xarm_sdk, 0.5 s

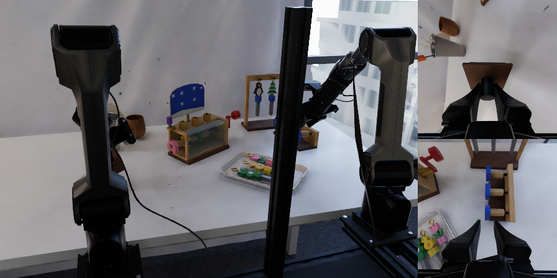R 433 -332 109, 50 16 -85, 15 -98 -10, 27. L 321 326 93, 65 5 -76, -71 -29 -64, 26. Camera -578 232 528, 90 -20 -40, -22 -98 0
right.set_servo_cartesian([432.7, -332.0, 109.1, -173.3, -30.8, 5.2])
right.set_gripper_position(226)
left.set_servo_cartesian([321.3, 325.6, 93.2, -139.9, -8.9, -75.3])
left.set_gripper_position(221)

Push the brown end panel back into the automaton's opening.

right.set_servo_cartesian([432.7, -331.8, 109.0, -173.3, -30.7, 5.2])
right.set_gripper_position(228)
left.set_servo_cartesian([375.6, 243.2, 90.6, -146.6, -43.6, -77.6])
left.set_gripper_position(0)
